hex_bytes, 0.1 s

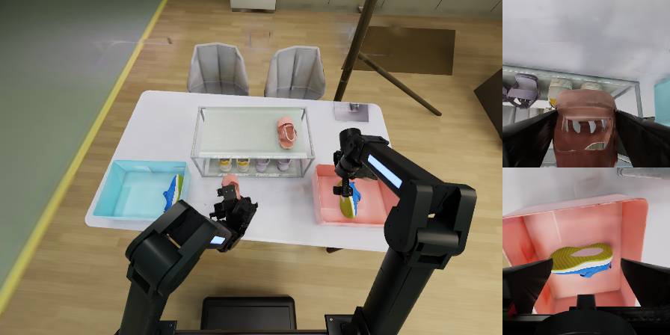R 318 676 292, 13 99 4, 17 -7 98, 82. L -70 742 238, -12 66 74, -98 4 -20, 56. Camera 859, 0 89 45, 100 0 0

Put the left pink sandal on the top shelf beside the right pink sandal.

73F8148508AE7EFA1701770A7917458248457DECD6
